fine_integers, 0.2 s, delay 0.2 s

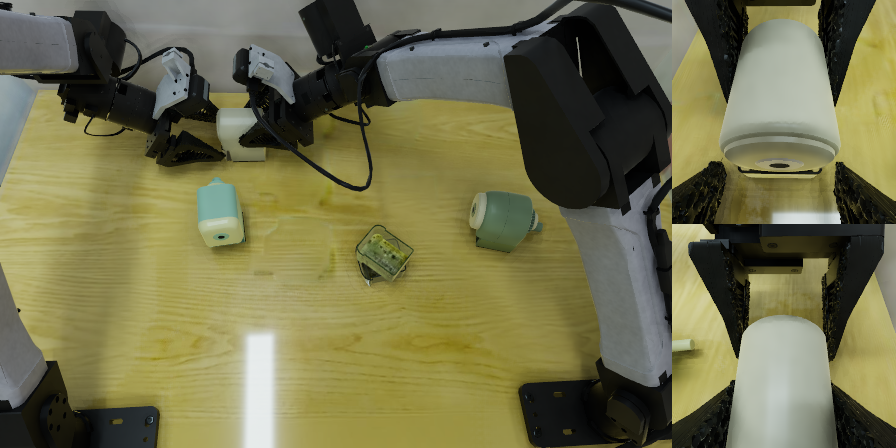R 398 112 51, 0 84 -54, 100 -1 -1, 49. L 399 161 30, 0 -82 -57, -100 1 -1, 66. Camera -40 31 590, 46 -6 -89, -6 -100 3
39762,11244,5076,-16210,-16027,-8776,4880,39908,16076,2986,16254,-16521,8718,6603

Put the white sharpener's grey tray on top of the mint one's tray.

39745,11232,5085,-16209,-16027,-8775,4242,39739,15965,1932,16404,-16349,8520,5890
